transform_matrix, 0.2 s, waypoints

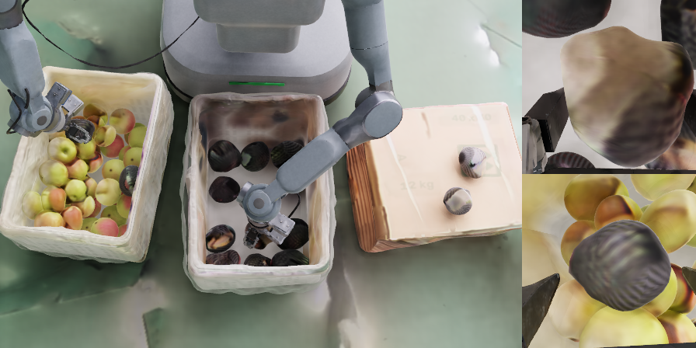R 179 -507 179, -25 12 -96, 56 83 -4, 101. L 447 15 81, 0 -1 -100, 86 -52 0, 77. Camera 933 -4 1924, -34 1 -94, -2 100 2
right matrix: -0.790 0.559 -0.252 0.179 0.548 0.828 0.120 -0.507 0.276 -0.044 -0.960 0.179; gripper: 0.101
left matrix: 0.517 0.856 0.000 0.447 0.856 -0.517 -0.009 0.015 -0.008 0.005 -1.000 0.081; gripper: 0.077

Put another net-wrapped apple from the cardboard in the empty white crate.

right matrix: -0.791 0.557 -0.252 0.179 0.547 0.829 0.114 -0.507 0.273 -0.047 -0.961 0.174
left matrix: 0.516 0.856 0.000 0.447 0.856 -0.516 -0.009 0.016 -0.008 0.005 -1.000 0.076; gripper: 0.066
